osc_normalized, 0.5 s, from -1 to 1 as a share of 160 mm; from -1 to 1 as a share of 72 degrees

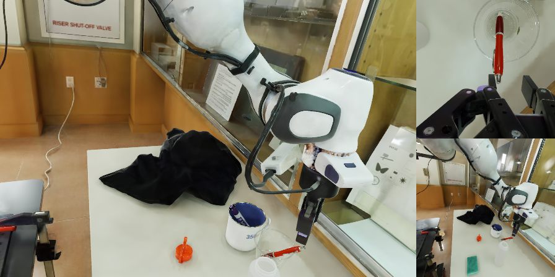R 716 -151 138, 2 -2 -100, 83 55 0, 37. Camera 284 -464 545, 43 81 -41, 90 -42 12

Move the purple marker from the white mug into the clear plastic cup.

[-0.255, 0.631, -0.025, 0.009, 0.007, 0.429, 0.15]
